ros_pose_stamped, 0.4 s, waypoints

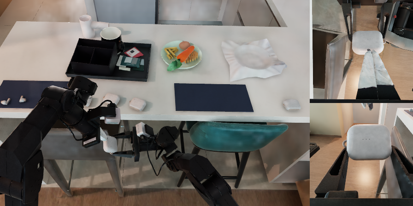R 370 158 24, -22 97 10, 98 22 1, 59. L 365 182 88, 10 -40 -91, -97 -23 0, 0. Camera 5 15 751, 61 2 -79, 6 -100 2
right_pose: {position: {x: 0.3702, y: 0.1582, z: 0.0242}, orientation: {x: -0.416, y: -0.525, z: -0.466, w: 0.578}}
right_gripper: {position: 0.0593}
left_pose: {position: {x: 0.3645, y: 0.1825, z: 0.0878}, orientation: {x: 0.767, y: -0.607, z: 0.164, w: 0.128}}
left_gripper: {position: 0.0000}

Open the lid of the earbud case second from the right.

right_pose: {position: {x: 0.3692, y: 0.1583, z: 0.0221}, orientation: {x: -0.417, y: -0.524, z: -0.466, w: 0.579}}
right_gripper: {position: 0.0189}
left_pose: {position: {x: 0.3665, y: 0.1755, z: 0.0817}, orientation: {x: 0.764, y: -0.609, z: 0.167, w: 0.131}}
